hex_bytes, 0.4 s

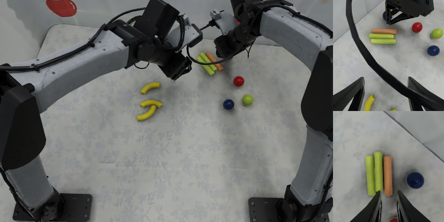R 171 615 475, -20 93 30, 84 1 53, 23. L 36 552 394, 51 79 34, 57 -1 -82, 61. Camera 696, -1 92 40, 100 1 0

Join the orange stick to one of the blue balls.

7F98047F0800800800C6D7FDC4FB0167A8949DC63F
